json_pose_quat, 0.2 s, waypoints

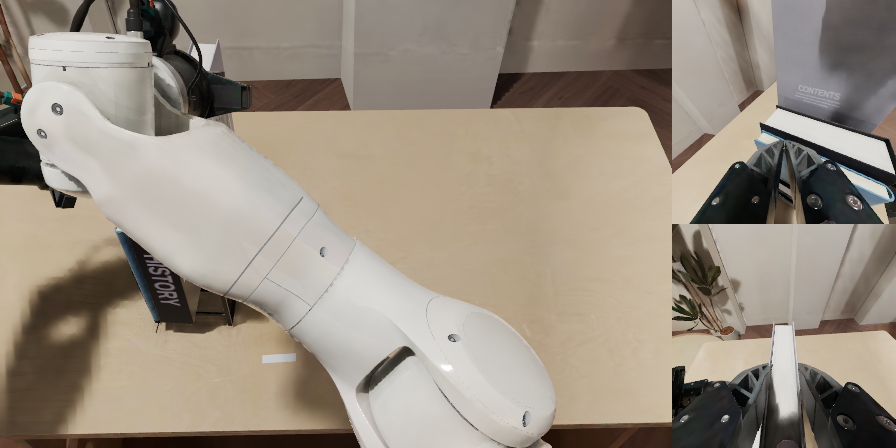R 606 127 380, 80 1 -60, 1 -100 0, 30. L 611 232 249, 42 -76 -50, -88 -47 -2, 0. Camera 90 -61 831, 61 5 -79, 8 -100 0
{"right": {"position": [0.606, 0.127, 0.380], "rotation": [0.003, -0.894, -0.003, -0.447], "gripper": 0.030}, "left": {"position": [0.611, 0.232, 0.249], "rotation": [0.249, 0.742, -0.448, 0.432], "gripper": 0.000}}

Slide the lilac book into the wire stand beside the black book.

{"right": {"position": [0.596, 0.141, 0.382], "rotation": [0.007, -0.895, -0.005, -0.447], "gripper": 0.000}, "left": {"position": [0.610, 0.234, 0.243], "rotation": [0.247, 0.747, -0.449, 0.423]}}
